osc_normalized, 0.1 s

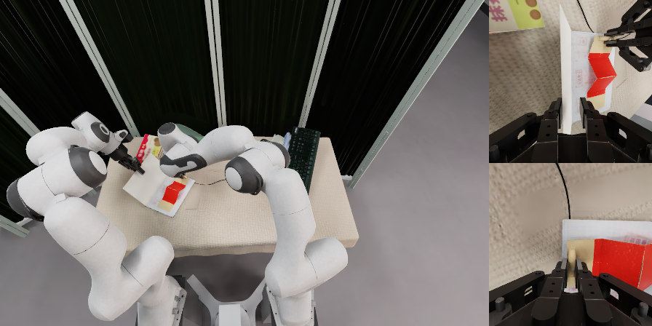R 523 207 47, -1 0 -100, -90 43 1, 9. L 504 387 120, -23 -48 -85, -36 -76 53, 22. Camera -190 -49 1152, 57 -4 -82, -5 -100 1

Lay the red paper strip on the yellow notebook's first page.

[0.005, 0.000, -0.020, 0.000, 0.000, 0.000, 1.00, 0.000, 0.000, 0.000, 0.000, 0.000, 0.000, 0.48]
